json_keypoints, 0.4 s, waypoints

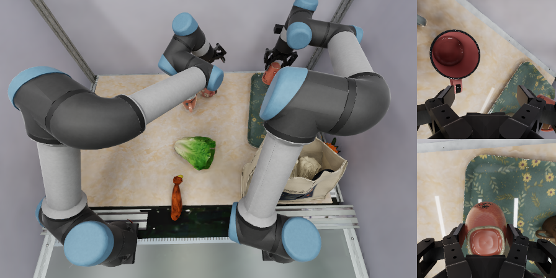R 700 -351 176, -5 12 -99, -5 -99 -12, 55. L 689 -81 197, 22 -37 -90, 45 -78 44, 85. Camera -7 -45 909, 44 0 -90, -2 -100 -1
{"right": {"points": [706.8, -365.2, 294.5, 702.3, -313.1, 180.1, 698.6, -387.9, 171.1]}, "left": {"points": [662.0, -36.1, 305.4, 712.5, -121.8, 220.3, 665.0, -40.4, 174.6]}}

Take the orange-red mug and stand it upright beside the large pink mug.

{"right": {"points": [692.9, -352.7, 329.1, 672.5, -278.7, 235.2, 673.9, -309.3, 217.4]}, "left": {"points": [605.4, -4.3, 319.9, 666.9, -109.4, 271.7, 629.2, -45.1, 197.7]}}
